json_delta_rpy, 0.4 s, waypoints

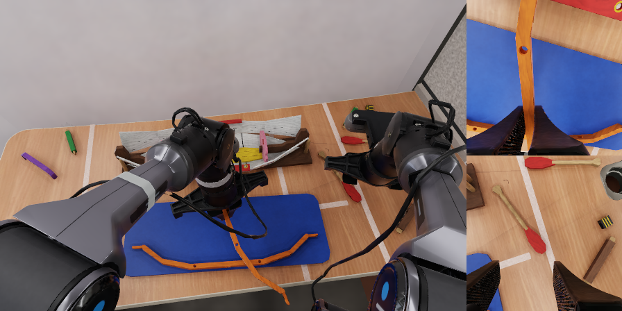R 247 -278 117, 30 -15 -94, -30 -95 5, 50. L 225 -9 85, -2 -8 -100, 23 -97 7, 8. Camera -31 6 646, 56 -7 -83, -12 -99 0

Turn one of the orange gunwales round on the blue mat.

{"right": {"position": {"x": 0.0, "y": 0.1, "z": 2.1}, "rotation": {"roll": -0.2, "pitch": -0.1, "yaw": 0.2}}, "left": {"position": {"x": 19.1, "y": -1.5, "z": 2.7}, "rotation": {"roll": 4.5, "pitch": -0.6, "yaw": -37.9}, "grip": 0.00}}
